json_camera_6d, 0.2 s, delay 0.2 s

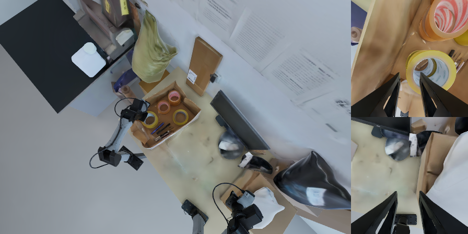R 335 434 856, 28 -20 94, 81 57 -12, 43. L -233 -22 1106, 10 -4 99, 88 47 -6, 41. Camera 1235, 0 -21 -98
{"right": {"position": [0.335, 0.434, 0.856], "rotation": [0.517, -0.794, -0.320, 0.809, 0.575, -0.121], "gripper": 0.043}, "left": {"position": [-0.233, -0.022, 1.106], "rotation": [0.462, -0.883, -0.084, 0.881, 0.468, -0.065], "gripper": 0.041}}

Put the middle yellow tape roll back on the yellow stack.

{"right": {"position": [0.335, 0.433, 0.856], "rotation": [0.517, -0.794, -0.320, 0.809, 0.575, -0.119], "gripper": 0.044}, "left": {"position": [-0.230, -0.019, 1.111], "rotation": [0.480, -0.872, -0.098, 0.865, 0.489, -0.109], "gripper": 0.042}}
